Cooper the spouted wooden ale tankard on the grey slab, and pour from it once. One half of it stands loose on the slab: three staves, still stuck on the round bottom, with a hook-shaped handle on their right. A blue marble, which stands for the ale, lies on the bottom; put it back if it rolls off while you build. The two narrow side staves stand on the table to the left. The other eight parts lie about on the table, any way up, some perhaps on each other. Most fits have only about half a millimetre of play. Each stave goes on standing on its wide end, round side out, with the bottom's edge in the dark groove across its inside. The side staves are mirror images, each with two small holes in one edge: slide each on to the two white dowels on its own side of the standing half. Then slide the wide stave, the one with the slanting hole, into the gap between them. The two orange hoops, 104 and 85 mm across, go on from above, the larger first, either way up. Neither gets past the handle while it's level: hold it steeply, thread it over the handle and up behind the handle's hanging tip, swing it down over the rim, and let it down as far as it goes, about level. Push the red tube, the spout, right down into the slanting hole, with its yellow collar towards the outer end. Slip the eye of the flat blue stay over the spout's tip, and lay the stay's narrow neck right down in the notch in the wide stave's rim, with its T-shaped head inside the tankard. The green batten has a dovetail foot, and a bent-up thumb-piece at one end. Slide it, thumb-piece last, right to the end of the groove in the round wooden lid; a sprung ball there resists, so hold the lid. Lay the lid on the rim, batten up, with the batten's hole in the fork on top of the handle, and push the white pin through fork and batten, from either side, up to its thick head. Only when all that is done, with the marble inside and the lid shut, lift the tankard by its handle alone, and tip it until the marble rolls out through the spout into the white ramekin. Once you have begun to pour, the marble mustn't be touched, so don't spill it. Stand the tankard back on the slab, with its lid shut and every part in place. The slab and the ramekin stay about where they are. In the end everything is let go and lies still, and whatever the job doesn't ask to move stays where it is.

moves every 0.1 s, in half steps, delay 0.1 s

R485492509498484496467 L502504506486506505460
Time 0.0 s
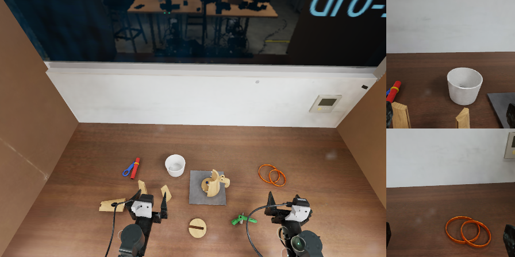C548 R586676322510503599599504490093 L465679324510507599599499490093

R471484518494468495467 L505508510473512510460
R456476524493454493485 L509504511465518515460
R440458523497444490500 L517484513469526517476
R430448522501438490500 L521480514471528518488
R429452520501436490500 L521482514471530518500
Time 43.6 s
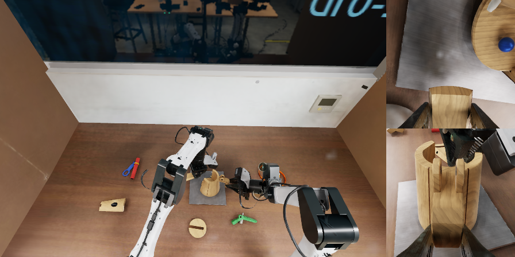C548 R541705345410535527529500596021 L506714361491598483530487406033

L500494500
L500494500
hold
hold
hold
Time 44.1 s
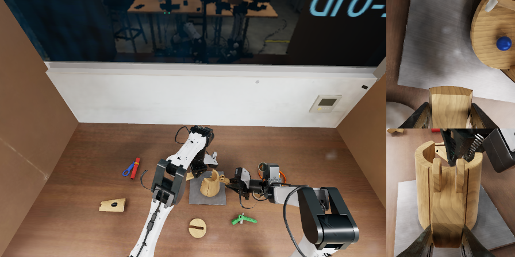C548 R541705345410535527529500596021 L506713361492598484530487406033

L478480502512488503490
L456458504525478506490
L438442499533468509490
L424440502535460513490
L418458501533458515490
L416474499534456517490
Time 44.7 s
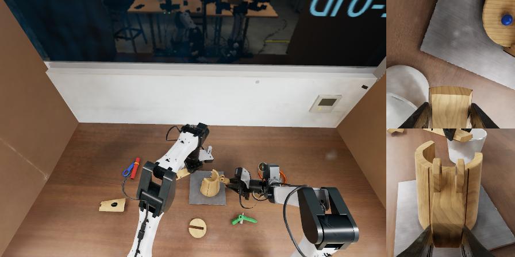C548 R541705345410535527529500596021 L500701362495600503542505409033

L415488497532456517490
L416492499532456517490
L416500499532456517490
L416506499532456517490
L415512497532454517490
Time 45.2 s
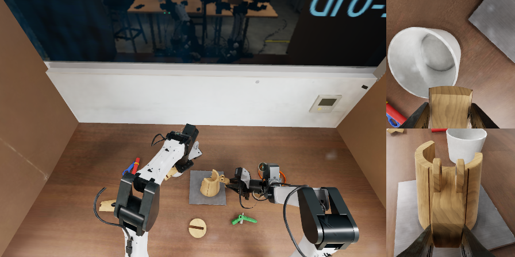C548 R541705345410535527529500596021 L487694362488596526561528426033

L413516497532454517490
L411518495531454515490
L409518494533454515490
L409516494533454515490
L411516491533452515490
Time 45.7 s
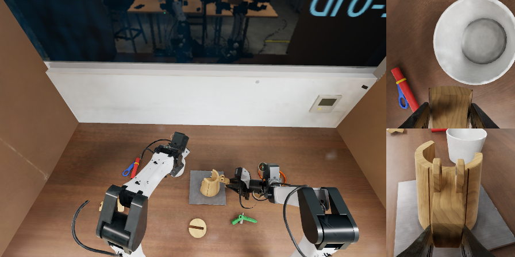C548 R541705345410535527529500596021 L474693363476586545575546452033

L411518489531452515490
L409518488531452515490
L409518488533452515490
L408518486533452515490
L410518483533452515490
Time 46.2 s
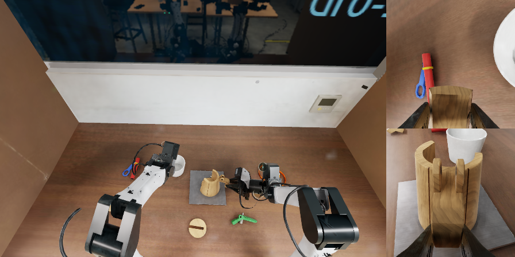C548 R541705345410535527529500596021 L460694364460571558581557485033

L410518481531452513490
L410518479531452513490
L410516477533452513490
L412518475533452513490
L411524473529452514490
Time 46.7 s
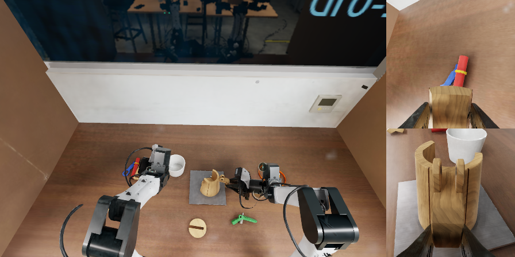C548 R541705345410535527529500596021 L446693365443552564578559522033

L413532471527452512490
L413544469523452512490
L415548465521454512490
L417548465521454510490
L421546464521454510490
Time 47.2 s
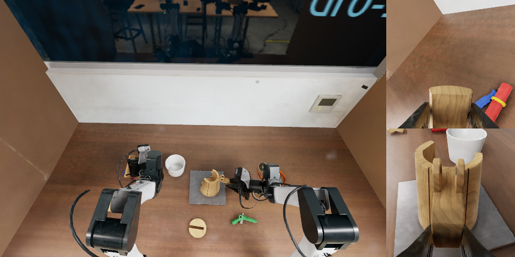C548 R541705345410535527529500596021 L432690365426531560566549557033

L423548464521454508490
L423550462521454508490
L425550462521454506490
L427548464521456506490
L429540470523456506490
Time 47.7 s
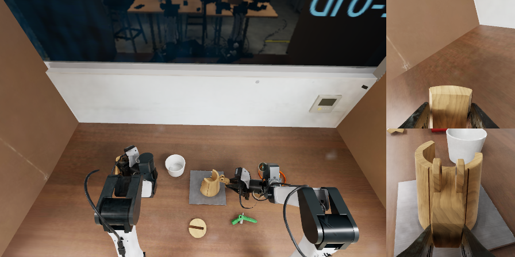C548 R541705345410535527529500596021 L418692364412515545548534581033

L430534476527456506490
L430534476526456504490
L452538476512468503490
L458538475512470501490
L460536479514472501490
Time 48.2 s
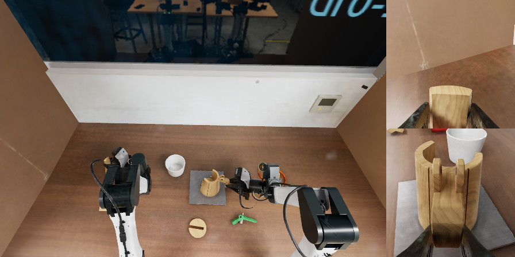C548 R541705345410535527529500596021 L406693362404504527527515595033

L458538481514472501490
L468542481508478499490
L476542480504480500490
L478540482506482499490
L477540484504482500490
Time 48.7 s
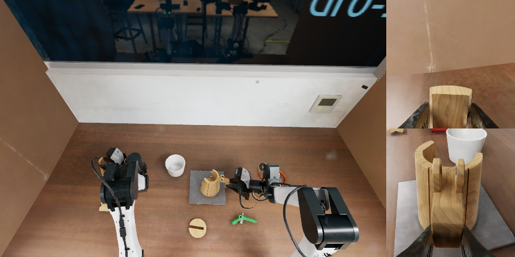C548 R541705345410535527529500596021 L400693362401499517517503599033

L477542484502482500490
L479542484502482500490
L479544484500482498490
L483544483498484498490
L489542483496488498490
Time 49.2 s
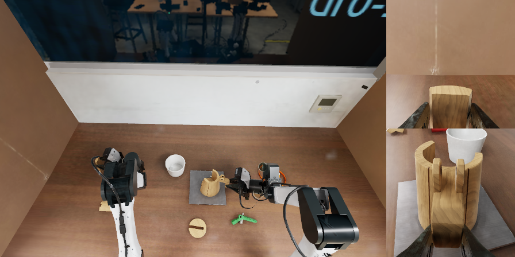C548 R541705345410535527529500596021 L396693362400497509509495599033

L495544482494492497490
L495544484490492497490
L497542484492494497490
L497542484492494497490
L497534486494494499490
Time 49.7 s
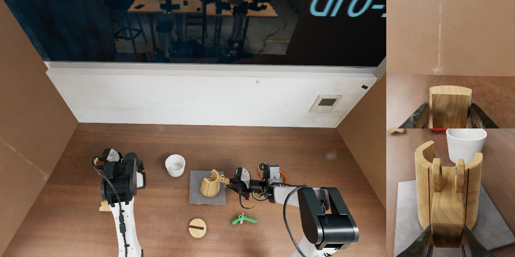C548 R541705345410535527529500596021 L395694361400497506506495600033

L499524490
L499512494
hold
hold
hold
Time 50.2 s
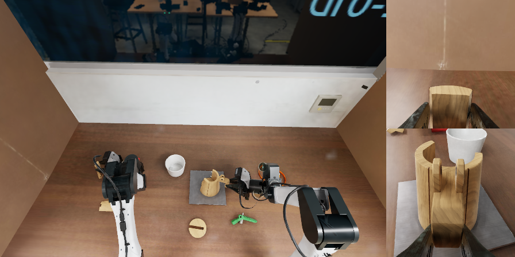C548 R541705345410535527529500596021 L395698360400498504504497600033

L500508500
L500516500498500498490
L500522500
L500518502500500496490
L502518500
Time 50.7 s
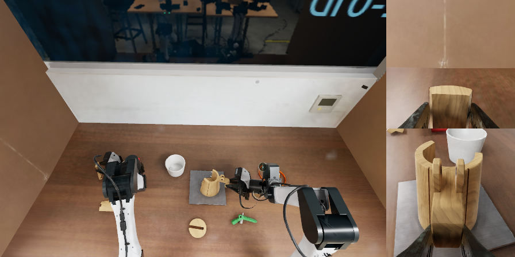C548 R541705345410535527529500596021 L395700360400498504504500600033

L502516500506500498490
L502516498506500499490
L502518498
L502512500
L502506502
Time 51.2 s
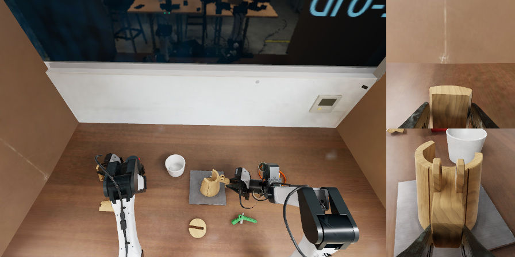C548 R541705345410535527529500596021 L395703359400499504504500600033

hold
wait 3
L502498502504500500520
L500496502502500500520
L500496502500500500517
L498494502
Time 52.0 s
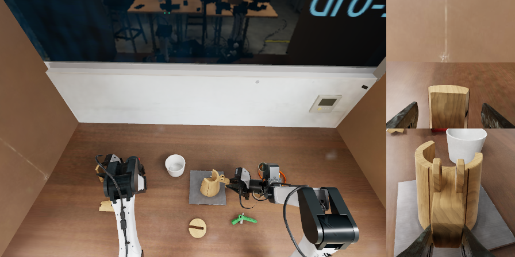C548 R541705345410535527529500596021 L395704359400499504504499600051

L498494502
L500492502496500500500
L524494502
L548494500
L554490497492504497500
L556492497481510494500
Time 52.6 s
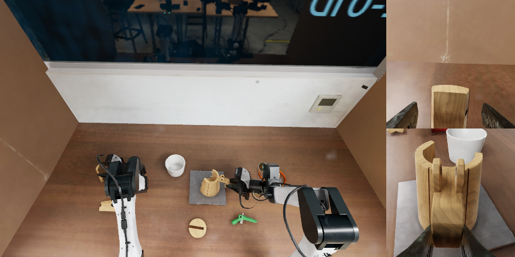C548 R541705345410535527529500596021 L398703359400499503503498600052

L533472491481518488500
L514444495493522485500
L502428504502530480500
L499438508500534476500
L497452508494538474500
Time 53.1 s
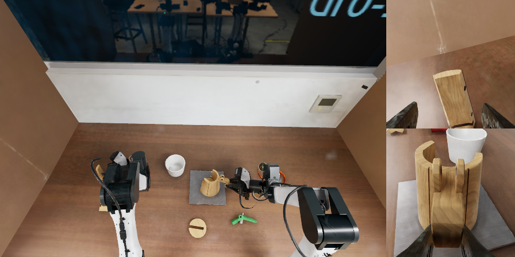C548 R541705345410535527529500596021 L403701358401510512514521597052

L495458508490538473500
L497462508486540471478
L499464510484540471478
L501464510482540471489
L503466512480542474500
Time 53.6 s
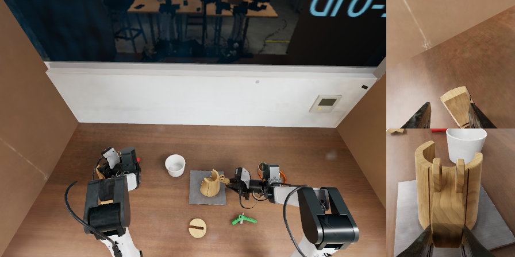C548 R541705345410535527529500596021 L400694357410533528539532586031

L502458520480544474500
L502452524482544475500
L502452524482546475500
L504454522480546476500
L506458520480546476500
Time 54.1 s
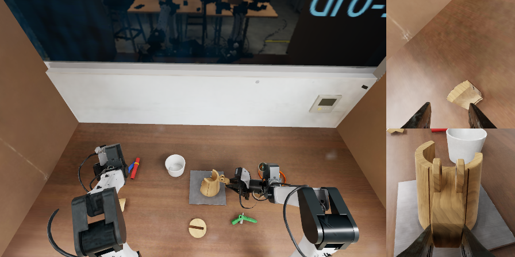C548 R541705345410535527529500596021 L398693356426557536563538568031

L506458522482546477500
L508460519482548477500
L507462517482548477500
L505470518480548478500
L505482516478546476500
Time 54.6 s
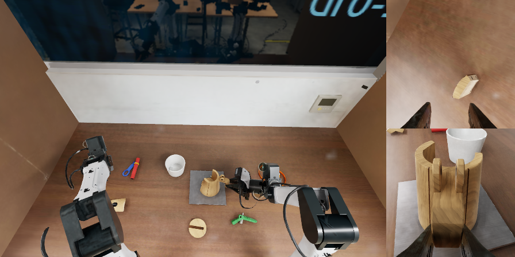C548 R541705345410535527529500596021 L396688356447576538582535544031

L507496513476546474500
L507500513476546476500
L505496514478546476500
L505496514478546476500
L503496512478546476500
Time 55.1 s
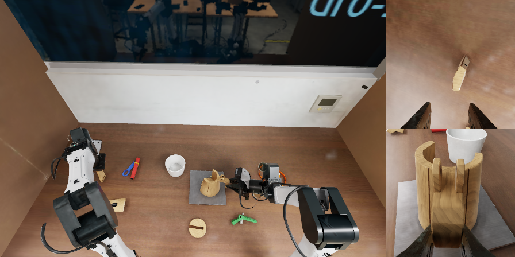C548 R541705345410535527529500596021 L395689356470591529595526518031

L503496512480546476500
L505496512491536483500
L505494514501524490500
L511492509503516494500
L510490505504510496500
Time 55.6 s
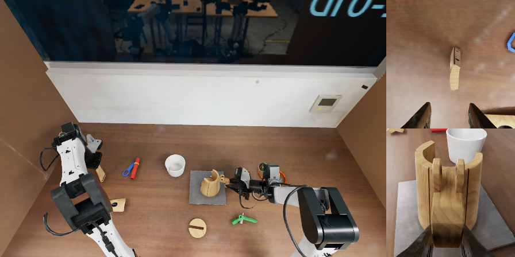C548 R541705345410535527529500596021 L394690357486597521599515497031

L508494503502508496500
L508494501502506496500
L506494503502506498500
L504496502
hold
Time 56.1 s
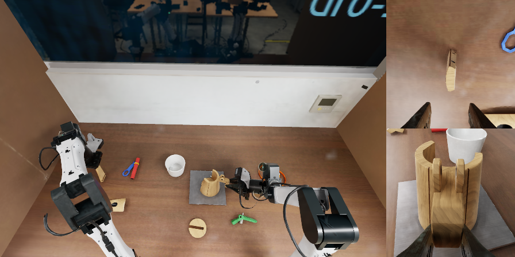C548 R541705345410535527529500596021 L395689357488597522599514494031

hold
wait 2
L496516502500502500500
L492534505500504500500
L492534503
L498550496496504496500
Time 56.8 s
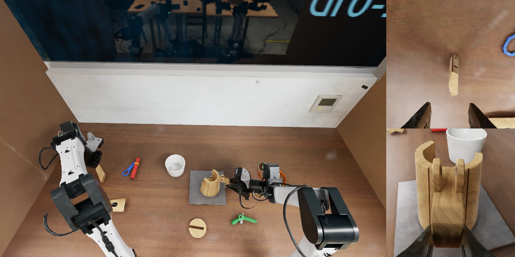C548 R541705345410535527529500596021 L394689359487596525599515492031

L501556494496502494500
L503550494494502495500
L505548494494502495500
L506542496496502496500
L506542496
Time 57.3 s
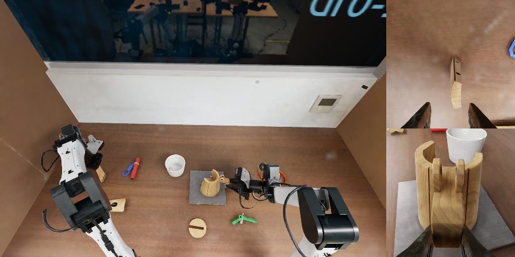C548 R541705345410535527529500596021 L393694360488596526598515491031

L505540494494500497500
L505542494494500497500
L506542496494500497500
L505542494494500497500
L507538493494500497500
